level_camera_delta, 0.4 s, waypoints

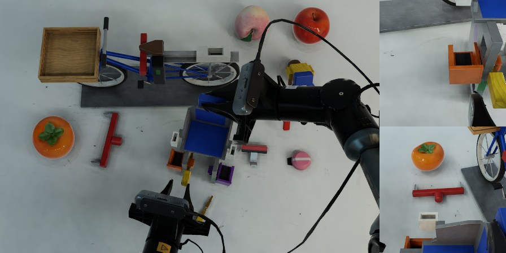R 38 754 321, -87 45 21, 24 0 97, 14. L -21 864 189, 20 47 86, 97 0 -23, 25. Camera 934, 0 94 34, 100 0 0

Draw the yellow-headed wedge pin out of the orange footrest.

R501502503499502499486 L510506514500502498501
